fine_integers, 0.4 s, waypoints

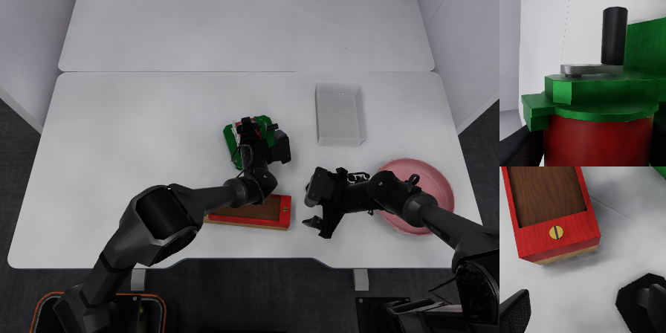R 249 -152 87, 16 47 -87, 94 -33 0, 86. L 448 1 78, 87 10 -49, -47 -17 -87, 69. Camera -4 -4 876, 41 0 -91, 0 -100 0
24887,-15208,8663,-22630,-16091,-6008,8567,44818,61,7829,-17430,13858,-9155,6888

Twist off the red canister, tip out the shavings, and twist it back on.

24891,-15201,8689,-22631,-16092,-6016,8626,44862,48,7826,-19302,15071,-8130,5852
